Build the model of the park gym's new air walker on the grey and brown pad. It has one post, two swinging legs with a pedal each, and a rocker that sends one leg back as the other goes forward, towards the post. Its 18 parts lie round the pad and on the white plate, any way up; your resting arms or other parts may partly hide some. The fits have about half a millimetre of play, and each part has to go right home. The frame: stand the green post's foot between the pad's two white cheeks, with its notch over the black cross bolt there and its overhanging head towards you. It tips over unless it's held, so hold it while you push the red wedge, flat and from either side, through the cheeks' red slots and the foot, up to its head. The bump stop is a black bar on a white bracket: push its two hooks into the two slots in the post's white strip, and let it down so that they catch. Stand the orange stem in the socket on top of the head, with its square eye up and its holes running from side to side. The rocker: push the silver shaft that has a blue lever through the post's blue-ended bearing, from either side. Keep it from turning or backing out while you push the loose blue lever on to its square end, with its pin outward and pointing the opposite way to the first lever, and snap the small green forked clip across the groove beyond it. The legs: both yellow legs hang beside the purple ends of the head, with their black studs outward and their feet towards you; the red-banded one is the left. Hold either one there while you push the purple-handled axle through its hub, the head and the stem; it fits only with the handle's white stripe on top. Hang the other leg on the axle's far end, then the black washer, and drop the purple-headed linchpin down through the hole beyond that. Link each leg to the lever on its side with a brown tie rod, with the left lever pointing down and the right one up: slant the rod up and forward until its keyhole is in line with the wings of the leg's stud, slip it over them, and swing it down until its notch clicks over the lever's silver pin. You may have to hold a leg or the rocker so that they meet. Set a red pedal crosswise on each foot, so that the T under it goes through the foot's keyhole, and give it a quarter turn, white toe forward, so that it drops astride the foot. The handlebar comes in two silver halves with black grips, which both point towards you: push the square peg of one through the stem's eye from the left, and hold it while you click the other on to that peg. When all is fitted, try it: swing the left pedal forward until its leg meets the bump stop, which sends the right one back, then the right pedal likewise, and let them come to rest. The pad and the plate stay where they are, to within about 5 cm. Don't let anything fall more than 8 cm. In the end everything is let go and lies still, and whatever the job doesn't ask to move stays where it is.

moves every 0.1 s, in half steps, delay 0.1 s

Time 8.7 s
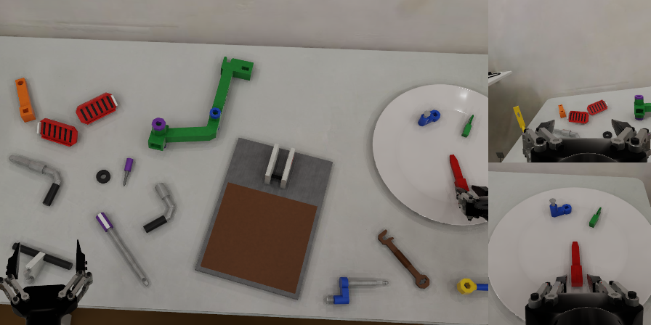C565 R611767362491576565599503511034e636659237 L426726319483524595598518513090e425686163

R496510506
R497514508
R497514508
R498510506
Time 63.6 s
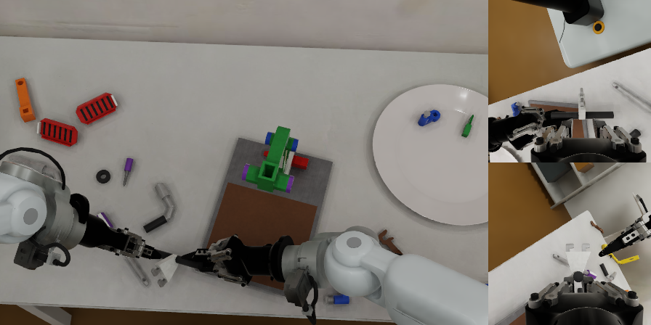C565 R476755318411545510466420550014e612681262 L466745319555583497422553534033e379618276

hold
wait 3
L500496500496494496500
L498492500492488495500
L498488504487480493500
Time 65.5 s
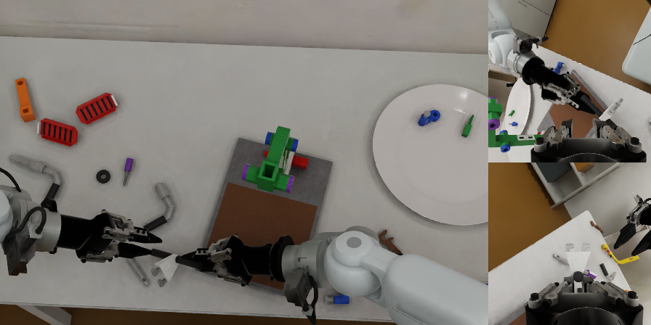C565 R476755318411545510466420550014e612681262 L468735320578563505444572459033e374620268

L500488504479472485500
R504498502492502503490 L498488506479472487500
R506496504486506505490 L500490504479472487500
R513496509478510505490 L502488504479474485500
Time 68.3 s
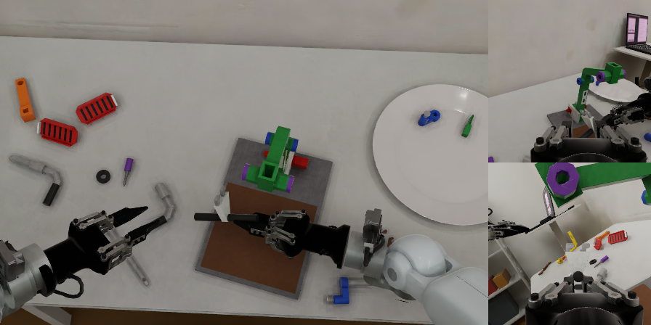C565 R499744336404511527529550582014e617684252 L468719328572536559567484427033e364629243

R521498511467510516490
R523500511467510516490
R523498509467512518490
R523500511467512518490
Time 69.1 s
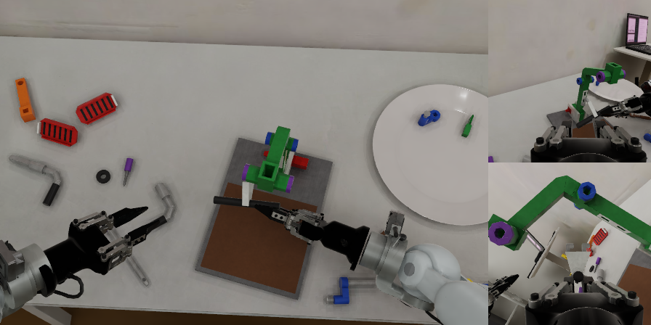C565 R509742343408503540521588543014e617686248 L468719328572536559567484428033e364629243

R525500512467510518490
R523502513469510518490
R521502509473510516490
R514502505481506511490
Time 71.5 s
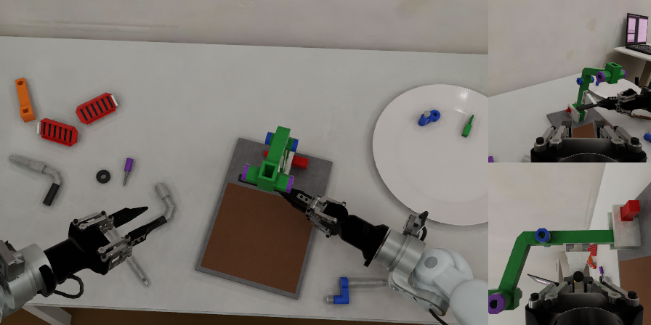C565 R519743351415500552500600500014e618686246 L468719328572536559567484428033e364629243

R501498508
R500498504e501494510
Re503494510
hold
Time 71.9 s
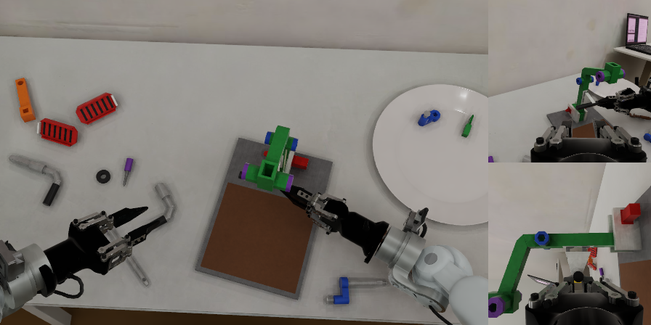C565 R519743352415500552500600500014e618686247 L468719328572536559567484428033e364629243

hold
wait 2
R500498506
R503498510
R501498512
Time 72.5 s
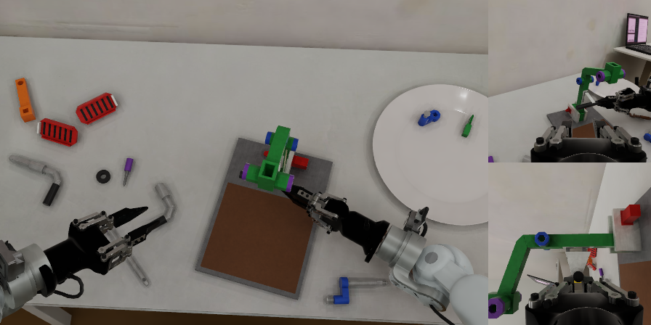C565 R520743353415500552500600500014e618685248 L468719328572536559567484428033e364629243

R501500512
R499502508
R498506504e499494512
R498510502e501492512
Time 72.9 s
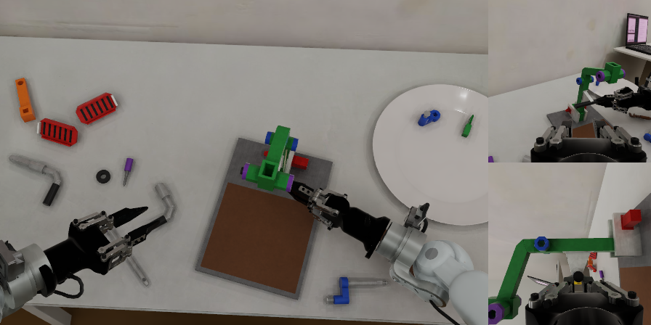C565 R520743354415499552499600500014e617686249 L468719328572536559567484428033e364629243

R500512500
R500512500
R498512500
R498510500
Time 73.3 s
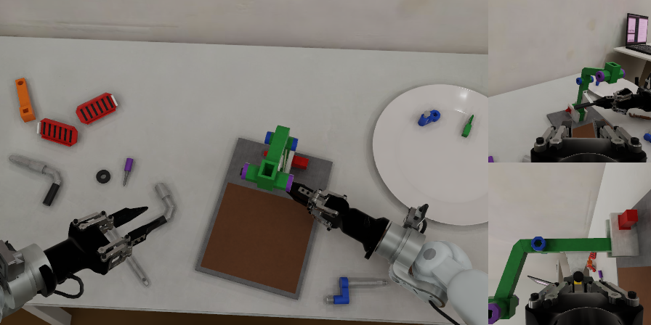C565 R520744354415499552499600500014e616685251 L468719328572536559567484428033e364629243

R500506500
R500504500
R500504500
R500504500
R500504500
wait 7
R500502500 L485508515496494502500
R500500498 L472518530490488505500
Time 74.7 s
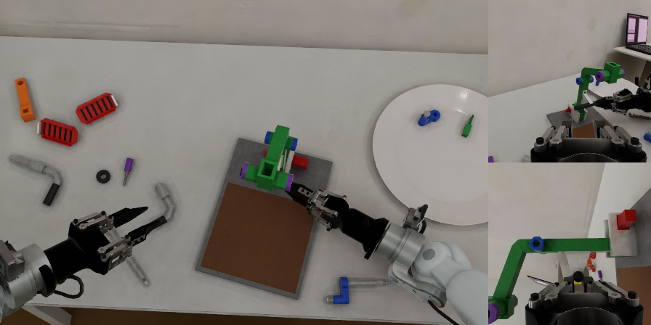C565 R520745354415499552499600500014e616685251 L467719328572537559568483428033e364629243

R500500498500500500523 L459524545488482507500
R500500500500500500523 L455524549488482507500
R500500498500500500520 L457524545490484507500
R498500498500500500506 L455524547490482507500
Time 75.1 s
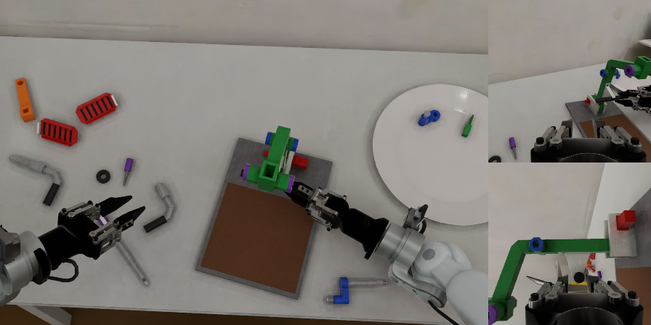C565 R520745355415500552500600500032e616685251 L459724336563545564576480438033e364628246

Re503490512 L451526547486480507500
Re503488514 L449528547486480507500
L470514532494490504500
R502496502 L470516530492490507500
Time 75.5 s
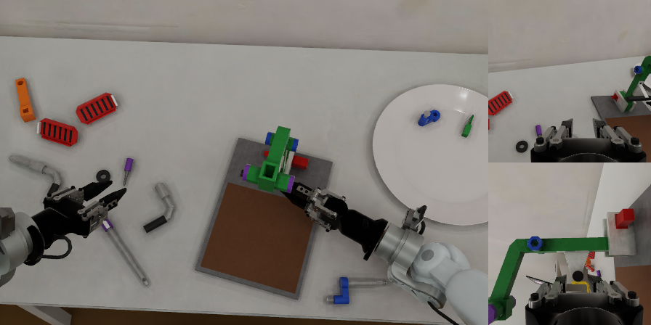C565 R520745354415500552500600500035e616684252 L450729344552552567584479451033e366626250

L458524537488484507500
L451524549488480507500
L447526548486480507500
L447526548487482509500
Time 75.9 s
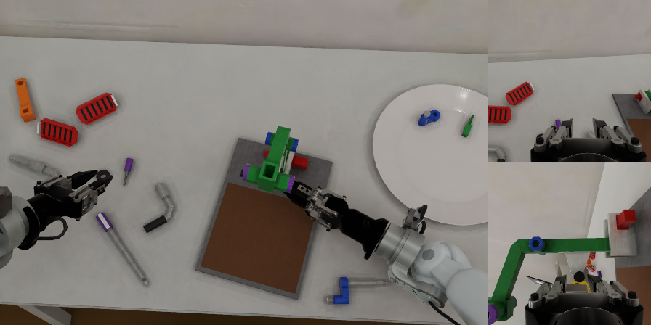C565 R520745354415500552500600500035e617684252 L442734352542560568590478463033e367625256

L447524550487482509500
R507500489e506488506 L449526547487480509510e514502533
R515500481e514484499 L447524548489480509510e514504533
R518504475 L449524545488480507507
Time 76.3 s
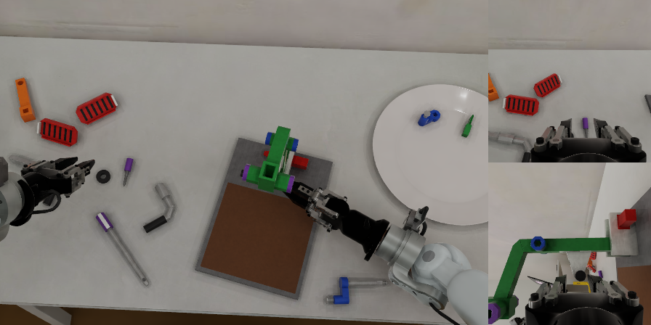C565 R521745353415499552499600500035e617683252 L431739361529569566596480479039e370624263

R524502472 L447524548487480509500
R528502464500498498500 L445524548487480509500
R530506462 L449522547489480509500
R528498470507500491500 L447524546489480509500
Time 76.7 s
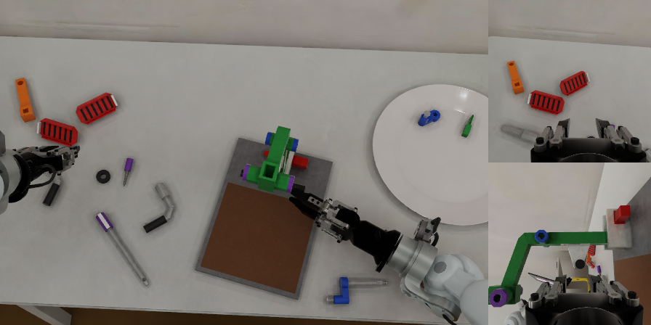C565 R525744348414499552500600501035e621680250 L421744369516577562599484495043e375624271

R524494476513498483500 L447524546489480509500
R521490481513498483500 L445522546489480509500
R523486486515498481500 L447520546489480509500
R523484484517498479500 L443522548487478509500
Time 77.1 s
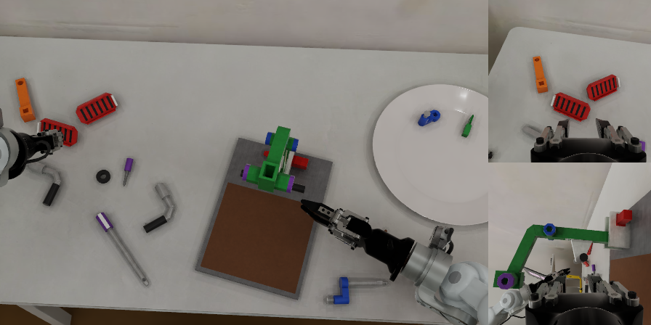C565 R529743343414504551510599510035e626675246 L410749378503583556599489511043e381625279

R525482488515498481500 L449520543489480509500
R527482486517498479500 L445518544491480509500e532526536
R529480484521498477500 L443522542489476509500e539532540
R523482486515498483500 L456516535492482507500
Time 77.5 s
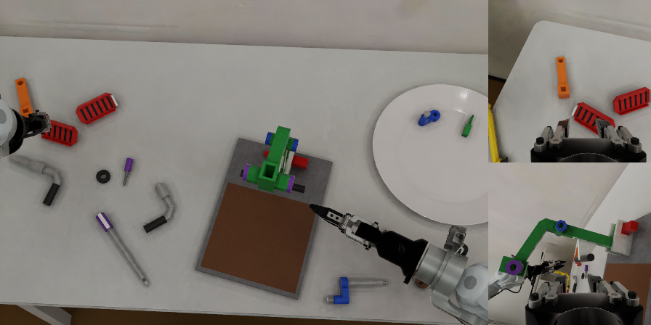C565 R533739340414510551524594522035e631668242 L400754385491588547596496526043e388629287

R525482486515498481500 L468508530494488506500
R529478484520498475500 L467510522494488506500
R535472482524498470500 L481506517498492504500
R537472482524498470500 L492502507
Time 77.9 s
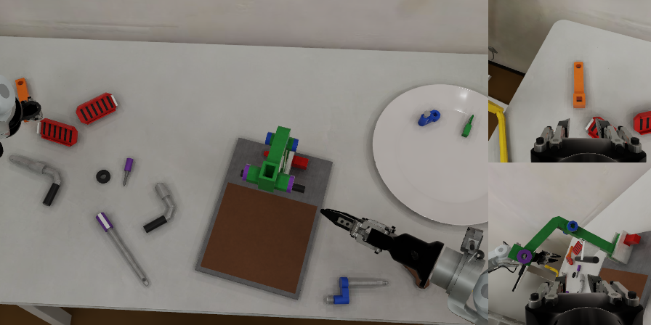C565 R538735337416517551538585535035e636660237 L394756390483589542594501535043e393633293

R537472480524498472500
R537472480524500470500
R537472480524500470500
R535470480524498472500
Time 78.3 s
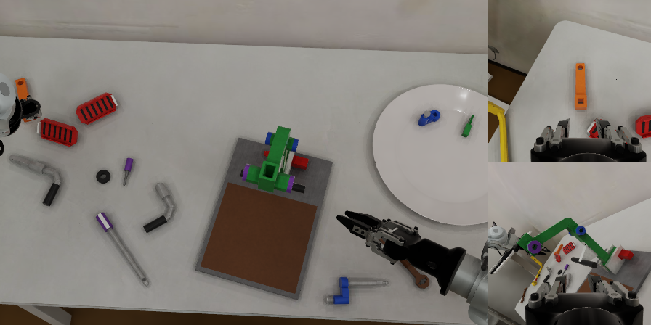C565 R544730333419525554554568550035e640651230 L393756391482589542593501536043e394633293

R537472480522498472500
R537472480524498470500
R537472482524498472500
R533474482521500477500
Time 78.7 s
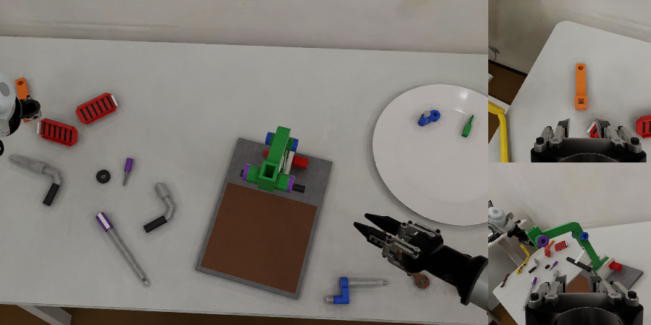C565 R551724329424531557564546561035e642641223 L393756391482589542593502536043e394633293

R525482486513500483500
R517488489511500485500
R518488493511500487500
R513488491509500489500
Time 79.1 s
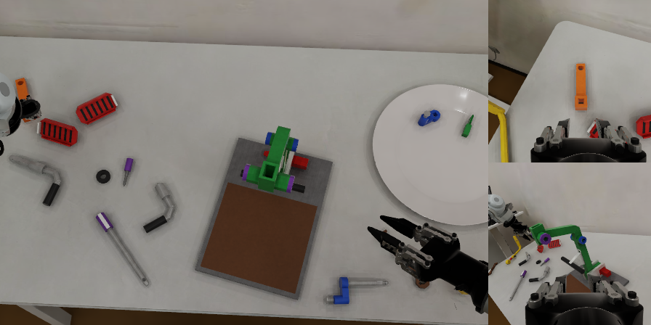C565 R555721327427533560569531566035e643635217 L393756391482589542593502536043e394633293

R516492493507500489500
R510494493505500492500
R512494495505500492500
R512492493507500491500
